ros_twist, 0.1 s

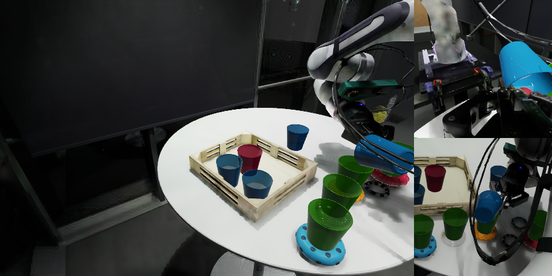R 435 -7 160, -84 48 -23, 50 87 0, 6. Camera 286 563 448, 76 -42 -49, -51 -86 -4

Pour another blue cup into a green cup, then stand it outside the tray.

twist: {linear: {x: 0.005, y: -0.001, z: -0.005}, angular: {x: 0.05, y: 0.11, z: 0.00}}
gripper: {position: 0.000}
